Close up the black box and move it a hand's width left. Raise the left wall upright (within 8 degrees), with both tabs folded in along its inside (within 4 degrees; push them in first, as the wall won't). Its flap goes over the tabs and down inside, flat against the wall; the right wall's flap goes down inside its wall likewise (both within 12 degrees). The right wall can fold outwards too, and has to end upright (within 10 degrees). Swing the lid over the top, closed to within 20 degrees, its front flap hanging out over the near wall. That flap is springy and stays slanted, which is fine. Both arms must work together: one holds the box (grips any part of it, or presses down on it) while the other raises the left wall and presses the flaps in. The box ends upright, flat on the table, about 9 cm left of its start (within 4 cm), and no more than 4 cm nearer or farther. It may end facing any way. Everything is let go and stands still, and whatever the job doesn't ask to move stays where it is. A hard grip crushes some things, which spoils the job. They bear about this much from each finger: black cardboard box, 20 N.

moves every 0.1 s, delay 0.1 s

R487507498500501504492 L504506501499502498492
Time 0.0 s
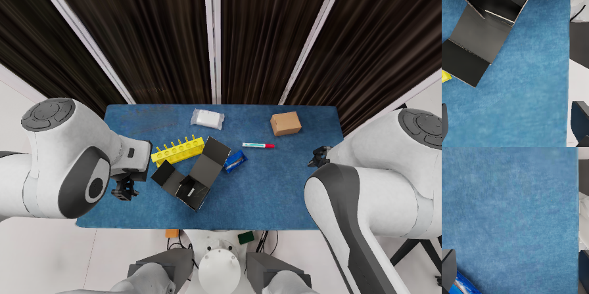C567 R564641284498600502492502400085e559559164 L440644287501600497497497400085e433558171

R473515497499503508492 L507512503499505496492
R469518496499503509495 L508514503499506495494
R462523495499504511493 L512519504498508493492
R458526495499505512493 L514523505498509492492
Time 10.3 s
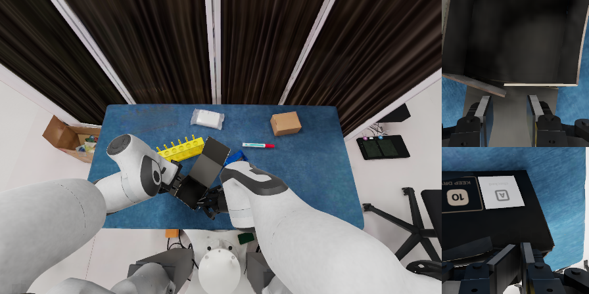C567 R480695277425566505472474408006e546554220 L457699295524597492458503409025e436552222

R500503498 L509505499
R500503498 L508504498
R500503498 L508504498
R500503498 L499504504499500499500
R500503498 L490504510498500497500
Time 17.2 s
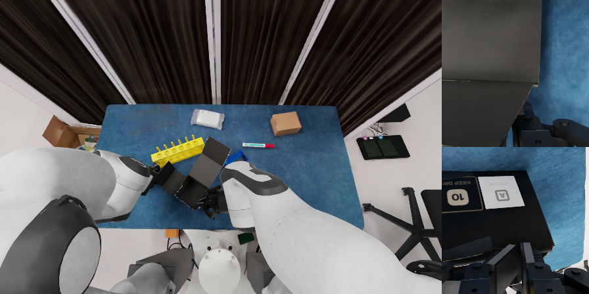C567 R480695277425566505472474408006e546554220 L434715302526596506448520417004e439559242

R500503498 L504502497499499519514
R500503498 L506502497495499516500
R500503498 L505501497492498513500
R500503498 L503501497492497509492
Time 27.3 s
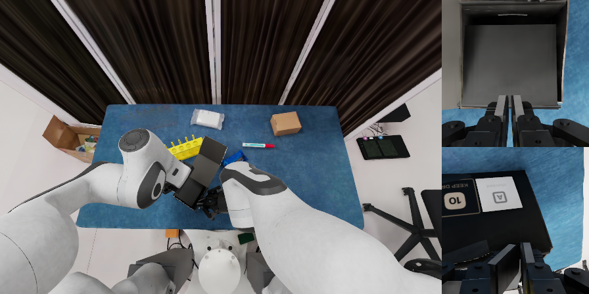C567 R480696276424565504472474408006e546554221 L461684292512599493452500412004e429551207

hold
R501501500 L501499502
L512507497502500503496
L524514491504501507514
R501501500 L525515490505501508500
L523528490505500508500
R501501500 L516535493505499507492
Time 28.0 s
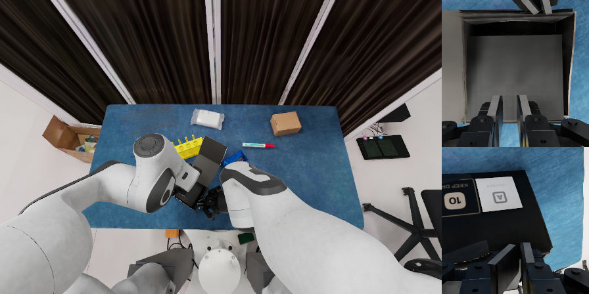C567 R480696276424565504472474408006e546554221 L468687291505600497450500413018e432551209

R501501500 L508535496504499505486
L503535498503499505488
L500530501503499505500
R501501500 L499526502503498505500
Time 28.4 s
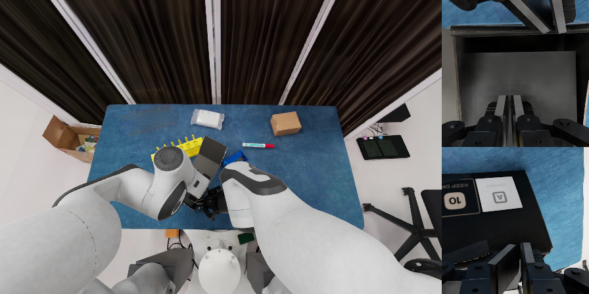C567 R480696276424565504472474408006e546554221 L469697290499600500450499413004e438551217

R501501500 L499521503503498504500
R501501500 L496516504503498503500
R501501500 L495511506504499503496
R501501500 L494509507504499504514
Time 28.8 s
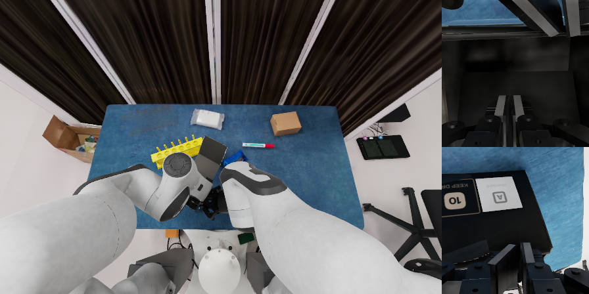C567 R480696276424565504472474408006e546554221 L468702290494600502450499413003e441552222

L494507507504498504500
L494505507503498503500
R501501500 L494504507503498502492
R501501500 L496502506502498501486
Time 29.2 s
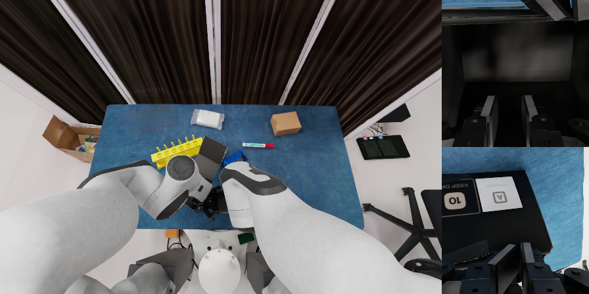C567 R480696276424565504472474408006e546554221 L466704291489599505450499413016e442553225

R501501500 L498502505502498500489
R501501500 L500501503
R501501500 L501501503
R501501500 L501501502
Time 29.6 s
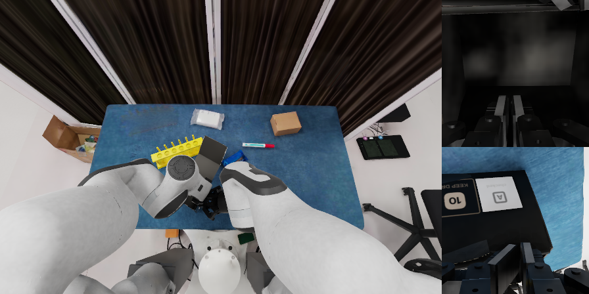C567 R480696276424565504472474408006e546554221 L465704292489599505450499413004e442553225

R501501500 L501501502
R501501500
hold
R501501500
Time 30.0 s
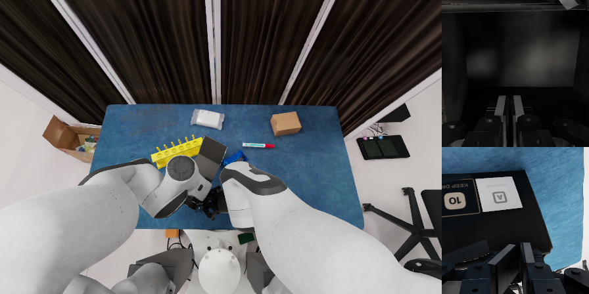C567 R480696276424565504472474408006e546554221 L466704293489599506451500413004e442553226

R501501500
hold
L504497497499501498496
R501501500 L509494494498501496514
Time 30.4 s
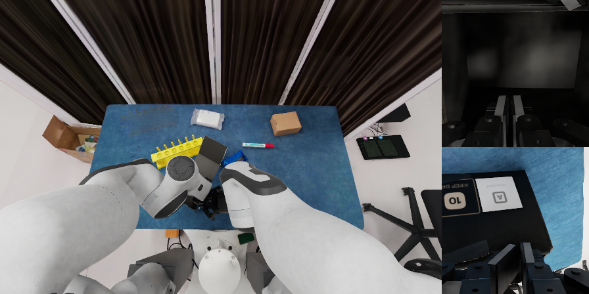C567 R480696276424565504472474408006e546554221 L466705293489599506451500413004e442553225

R501501500 L508479493495500492500
R501501500 L505464492493501489500
L496453496492502486492
R501501500 L491447499491503483486
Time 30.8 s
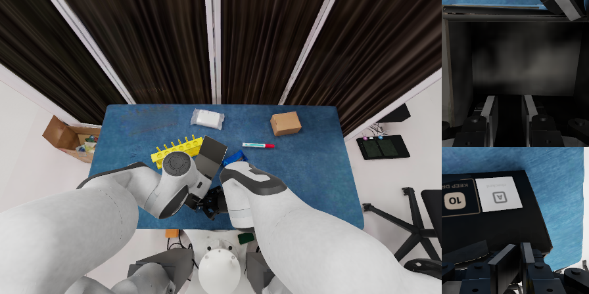C567 R480696276424565504472474408006e546554221 L467700293497600501454500411016e440552221

R501501500 L485447504490503481488
L482450507489504479500
R501501500 L490465503492504484500
L499478499495504488500
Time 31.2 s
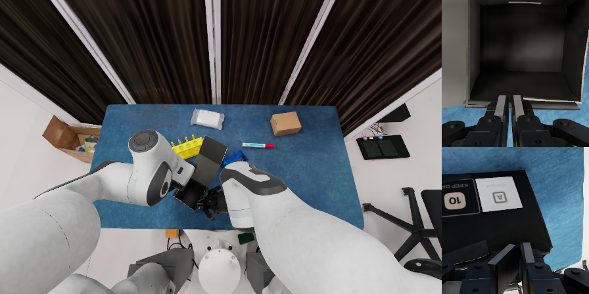C567 R480696276424565504472474408006e546554221 L460687297512599494454500411004e433551213

L507489493496504493500
L511494490496504494496
R501501500 L511495491497504495514
R501501500 L510495492497504495500
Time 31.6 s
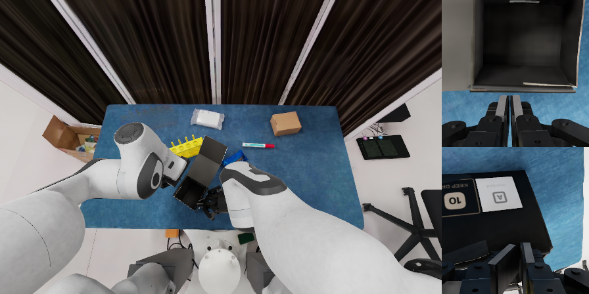C567 R480696276424565504472474408006e546554221 L460685297515599492453500411003e431551211

R501501500 L508495494498503496500
R501501500 L504495496499502497492
R501501500 L501496498500501498486
R501501500 L500498499500500499489
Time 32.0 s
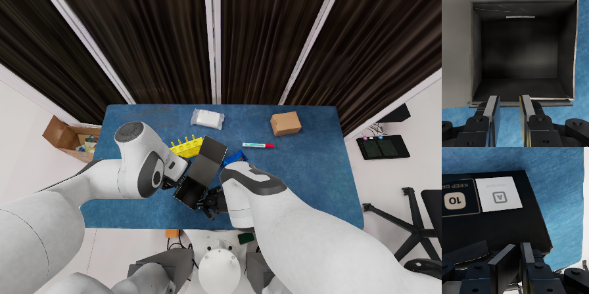C567 R480696276424565504472474408006e546554221 L462684295518598490451500413006e430551211

R501501500
R501501500
R501501500
R501501500
hold
R501501500
R501501500
R501501500
hold
R501501500
R501501500
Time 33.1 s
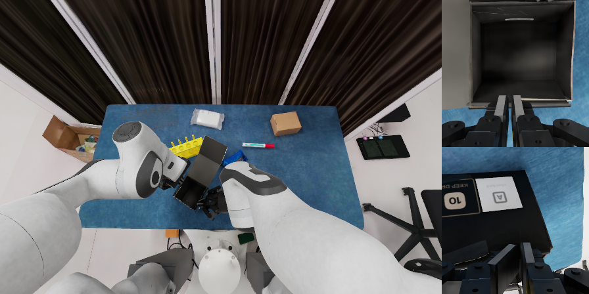C567 R480696276424565504472474408006e546554221 L462684295518598490451500413004e430551211

hold
R501501500 L498502516497500495496
R501501500 L496504530494500490514
R501501500 L493505538493501488500
R501501500 L492510547491501487500
L494515551491502487492
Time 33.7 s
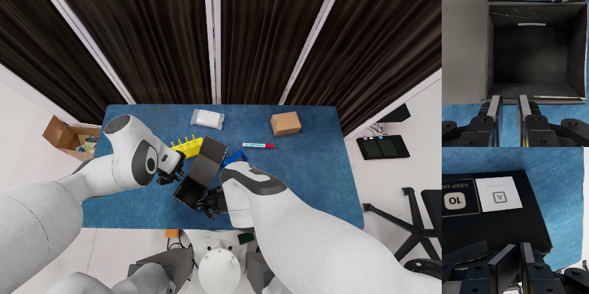C567 R480696276424565504472474408006e546554221 L461684301531594486453502412018e433552219

L496517548491503489486
R501501500 L500522548491504488488
R501501500 L503526548490504486500
L503523540492503488500
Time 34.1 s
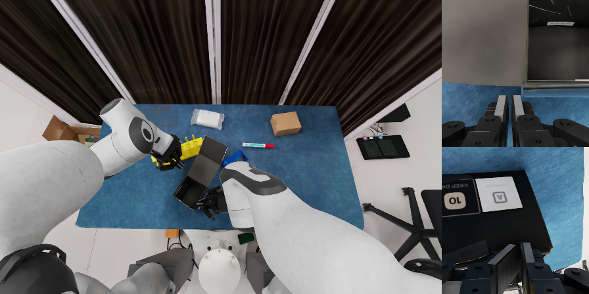C567 R480696276424565504472474408006e546554221 L462687313544587478453501412004e440556235

R501501500 L509528535492503488500
R501501500 L518532529492503488500
R501501500 L529528518492503488496
L535524509493503489514
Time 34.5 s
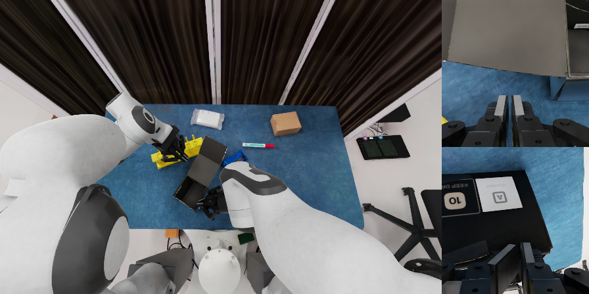C567 R480696276424565504472474408006e546554221 L466694320554579472453500412003e445563249

R501501500 L531513504495502492500
R501501500 L525502501497502495500
R501501500 L512482499499502497492
R501501500 L502467497500501498486
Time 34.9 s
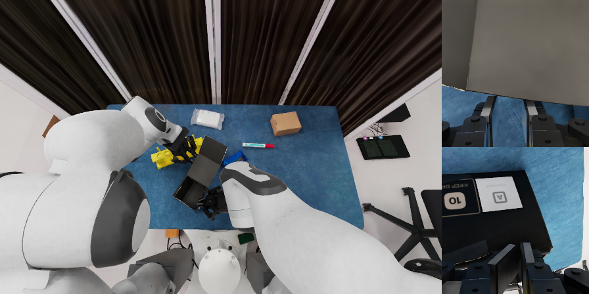C567 R480696276424565504472474408006e546554221 L474698320557575468451499413016e448567254

R502501500 L494456490500500498489
R502501500 L488450481
L487460479
L483465470
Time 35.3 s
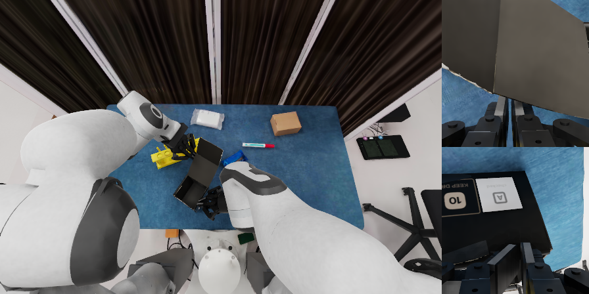C567 R480696276424565504472474408006e546554221 L474688319559574469451502413004e445563248

L480469463
L483477467497500501496
L482480462497500501514
L480483458
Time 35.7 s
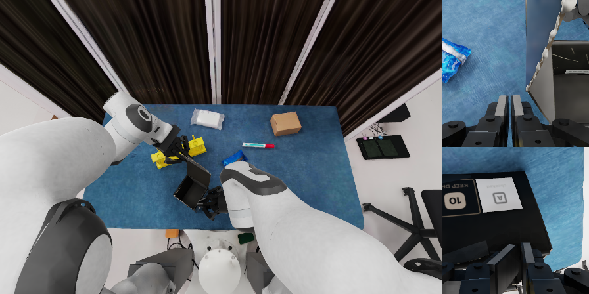C567 R480696276425565504472474408006e546554221 L469682312560574469452502413003e441558240

R502491499501497499500 L479490454
R502481498501495499500 L478496453498500501492
R516478494502496498500 L481503457501500504486
R529476490502500498500 L483510463503500507489
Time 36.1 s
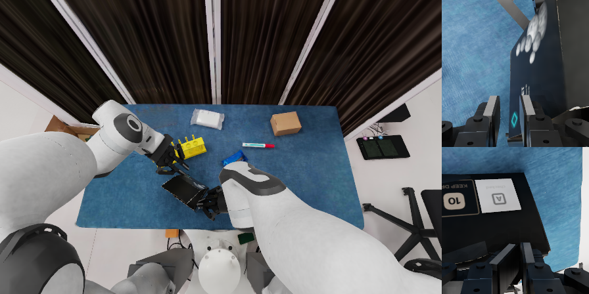C567 R480695275425566502476475406006e547554220 L465681301560573467452500412006e437555232

R537491492503505495527 L487516470506501511500
R540506493504508493527 L490520474508501514500
R530507496504507494524 L495514482507501512500
R520516503501504493539 L499512485506501512500
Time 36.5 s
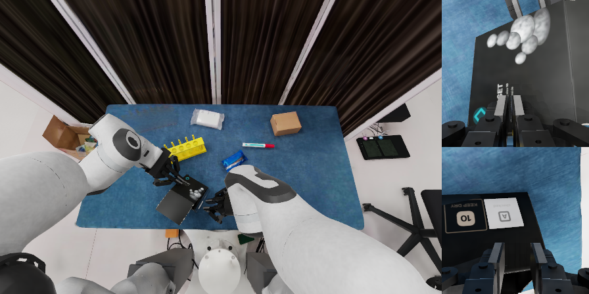C567 R488697273429570507470479407029e548553218 L462687293553580471452501413004e435553226

R513525511498502491530 L499510488507500513496
R508525515497502491521 L499508490506500512514
R498526518502505492512 L499508491506500512500
R490526519506507492500 L499507492507500513500
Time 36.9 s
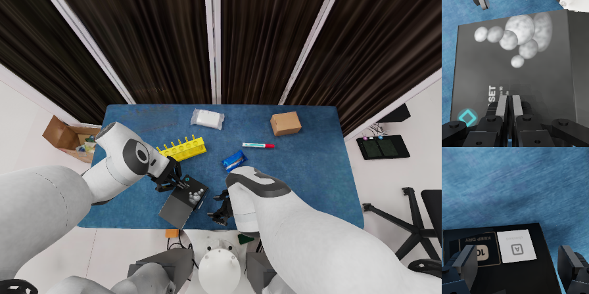C567 R491704275434575507467479408059e545555222 L462690291545586475451500413012e434552222

R489517514506506494500 L498506494507500514492
R492509509504503495500 L499504496508500514486
R497501507502501497500 L496492500508500514489
R500495509502501498500 L494481504508500514500
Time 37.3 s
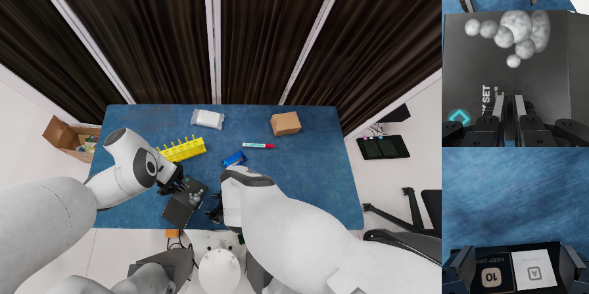C567 R488710277438577512462484409059e540558228 L462693290534592480451499413004e434551218

R502493508502502499500 L494479504507499510500
R502492507 L493476505506499507500
R501492505 L491477503505499506500
R501493503 L490480502504499505496
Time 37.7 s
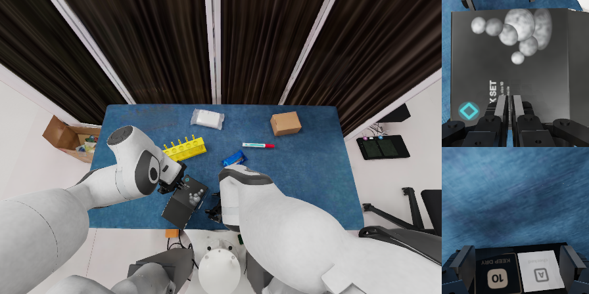C567 R489710278439578513461485409059e539558228 L461687292527595485450500413004e432551212

R500493501 L491481501503499505514
R500495500 L492484499501499504500
R500496499 L492485498501499504500
R501498497 L492486498501499504492
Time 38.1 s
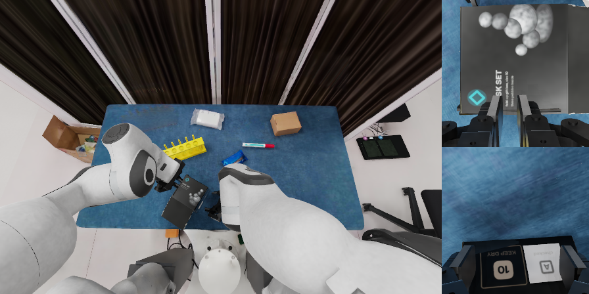C567 R488709280439578515461486409059e540558227 L460683293525596487451502413018e430551208

R501500496 L492486499501500504486
R502501496 L493486498500500504488
R501501497 L494489498500500504500
L494492498500499504500
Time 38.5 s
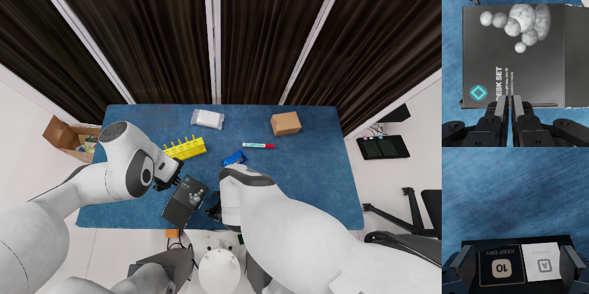C567 R489709279439578514461486409059e540558227 L459680293524596488451502413004e429551206

L494494499500499504500
L494496498500500503500
L494496498499500503496
L494496498499500503514
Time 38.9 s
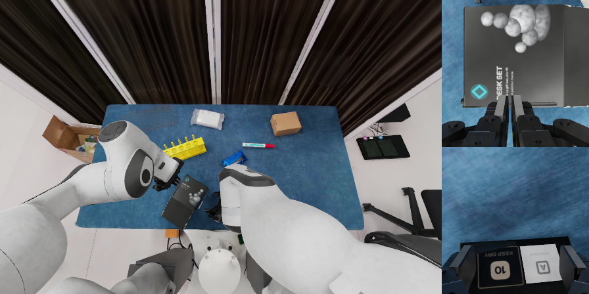C567 R489709278439578514461486409059e540558227 L459680293523597488451501413003e429551204

L495496499
L497496500
L499497501500500501492
L500499501500500500486
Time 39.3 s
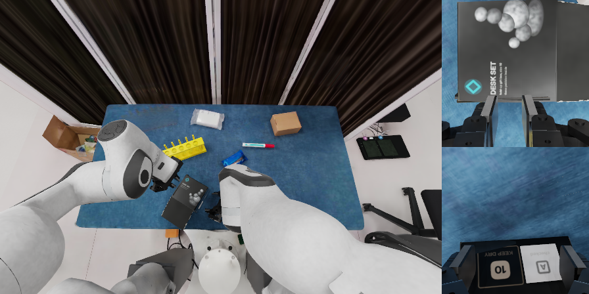C567 R489709278439578514461486409059e540558227 L458679292521597488451500413016e429551203

L501500501500500500488
hold
hold
hold
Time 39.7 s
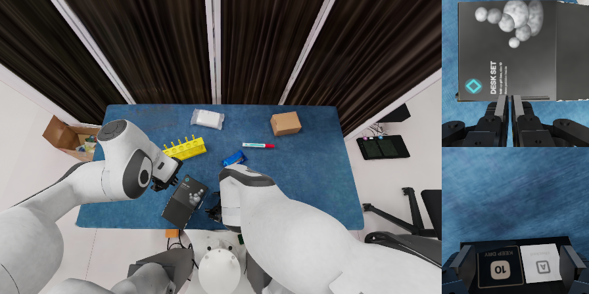C567 R489709278439578514461486409059e540558227 L458679292521597488451500413004e429551203

R490501503503501498500 L491495499500494501516
R481502505506503497500 L481489497500488501516
R480502509510500495500 L471483495501484501530
R482504513512496492500 L467479493501482501521
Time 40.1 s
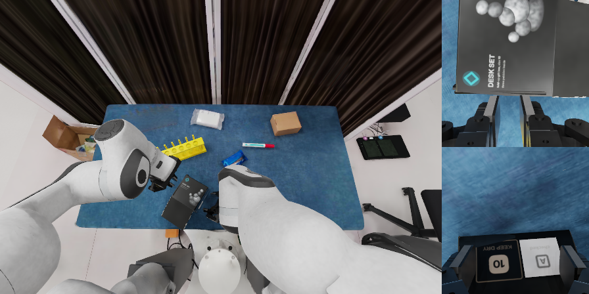C567 R485707279439577520458490410059e539558226 L454677293521597489459498409023e429551200

R485506517510489493500 L466478490502481500529
R487508519506484494500 L467478488502481500520
R485511520503481495500 L468480487502481500530
R483512520502479496500 L469480486502481500521
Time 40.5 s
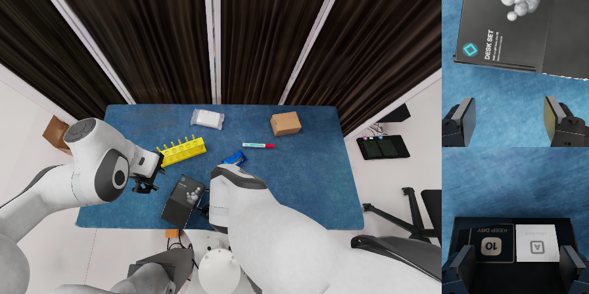C567 R480706282440578519469499405059e537558226 L443670292521598494478499403052e428552191

R478512519500481497500 L469481487502481500533
R474512517499482498500 L469481487502481500528
R469512513498484499500 L479488489501487500519
R467512510498485499500 L489494491501492500510
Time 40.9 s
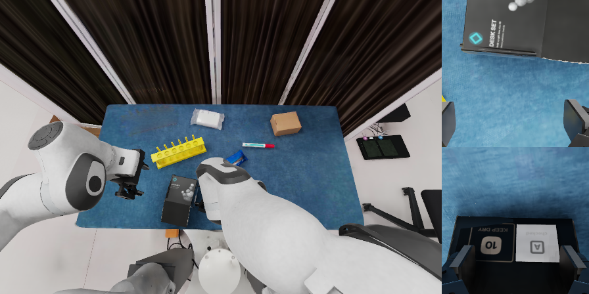C567 R474706286439579510487502401059e534560229 L433664289520598499496499400084e429554182

R466512507498488499500 L498500493501497499500
R465512506498490499500 L502503495
R474512504498493499500 L502504496
R483512503497495499500 L502504497
